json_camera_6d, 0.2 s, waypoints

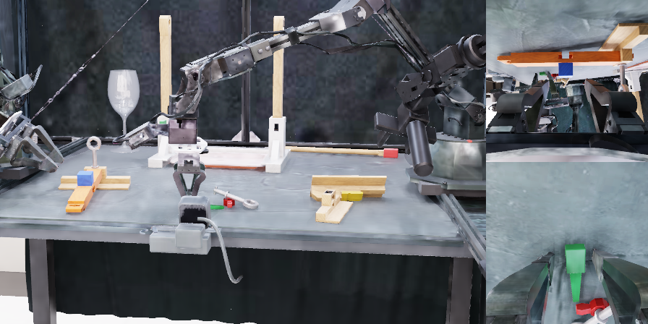R -96 71 1252, -5 98 19, -6 -19 98, 34. L -344 0 1310, 86 48 17, -2 -31 95, 47. Camera 321, 1 -98 -19
{"right": {"position": [-0.096, 0.071, 1.252], "rotation": [-0.997, -0.038, -0.069, -0.060, -0.192, 0.980], "gripper": 0.034}, "left": {"position": [-0.344, 0.000, 1.310], "rotation": [-0.513, 0.818, 0.259, -0.016, -0.311, 0.950], "gripper": 0.047}}

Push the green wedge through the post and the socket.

{"right": {"position": [-0.095, 0.072, 1.252], "rotation": [-0.997, -0.032, -0.067, -0.060, -0.195, 0.979], "gripper": 0.034}, "left": {"position": [-0.344, 0.000, 1.310], "rotation": [-0.514, 0.819, 0.257, -0.017, -0.309, 0.951], "gripper": 0.048}}
